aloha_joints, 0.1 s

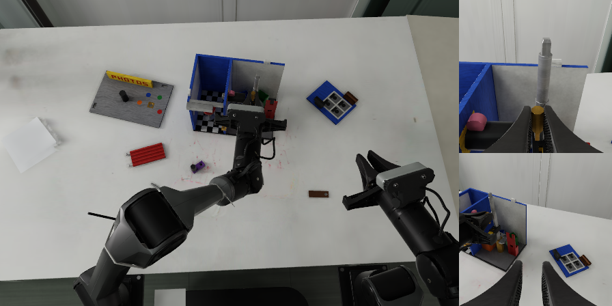R joints 16 32 -35 1 29 -2, 223 -231 304, 89 26 -37, 28 -96 1, 16. L joints -57 121 -70 -61 -54 33, 432 -37 172, 98 -14 -16, -14 -99 3, 9. Camera 4 38 957, 35 -2 -94, -3 -100 1
[-0.997, 2.105, -1.226, -1.067, -0.949, 0.569, 0.09, 0.280, 0.560, -0.605, 0.025, 0.510, -0.029, 0.16]

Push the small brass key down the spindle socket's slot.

[-1.007, 2.149, -1.264, -1.077, -1.013, 0.580, 0.00, 0.280, 0.560, -0.605, 0.025, 0.510, -0.029, 0.17]
